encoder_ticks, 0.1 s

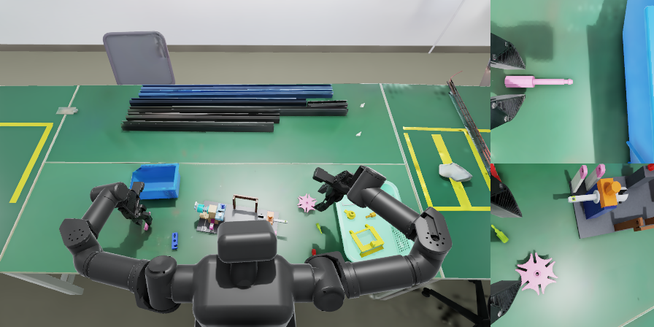R joints 32 -101 -25 -120 -49 41 45, 408 -318 209, 12 33 -94, 94 -35 0, 78. L joints 120 107 107 -81 104 71 20, 354 484 43, 1 0 -100, 0 -100 0, 34. Camera -161 -12 1384, 54 1 -84, 1 -100 -1
2410,896,1763,683,1490,2519,2565,78,3414,3264,3262,1129,3226,2853,2275,34

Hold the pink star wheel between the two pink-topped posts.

2549,752,1705,752,1343,2527,2435,98,3402,3251,3270,1115,3249,2868,2296,35
